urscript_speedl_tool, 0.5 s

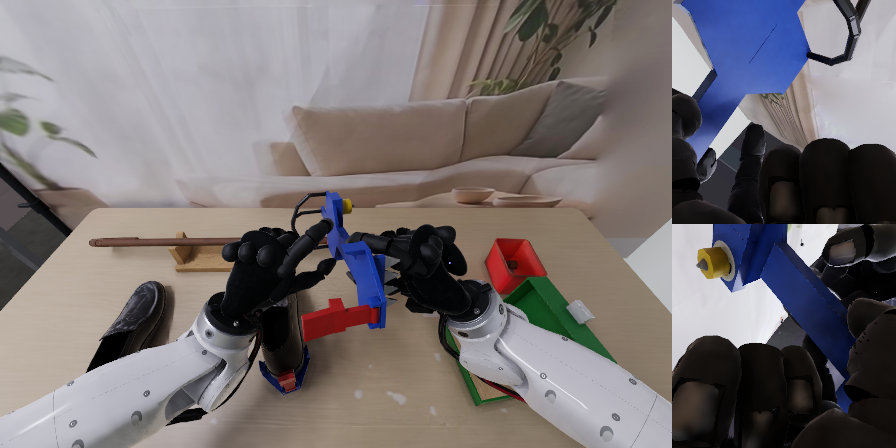R 21 291 225, -100 7 -3, 8 89 -46, 25, tips -10 -130 202, 8 -164 201, -4 -124 119, -5 -129 104, 21 -117 96. L -17 306 264, 91 14 39, -2 -92 39, 45, tips -27 131 205, -3 179 198, -4 128 108, 4 136 94, 15 128 80. Camera 622, -1 72 70, 100 1 0

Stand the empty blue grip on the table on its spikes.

speedl(in_tool([0.000, 0.000, 0.000, 0.00, 0.00, 0.00]), a=5) # right
rq_move(255) # right
set_thumb([0.000, 0.000, 0.000]) # right
set_index([0.000, 0.000, 0.000]) # right
set_middle([0.000, 0.000, 0.000]) # right
set_ring([0.000, 0.000, 0.000]) # right
set_little([0.000, 0.000, 0.000]) # right
speedl(in_tool([0.001, 0.000, 0.039, 0.00, 0.00, 0.00]), a=5) # left
rq_move(126) # left
set_thumb([0.000, 0.000, 0.000]) # left
set_index([0.000, 0.000, 0.000]) # left
set_middle([0.000, 0.000, 0.000]) # left
set_ring([0.000, 0.000, 0.000]) # left
set_little([0.000, 0.000, 0.000]) # left
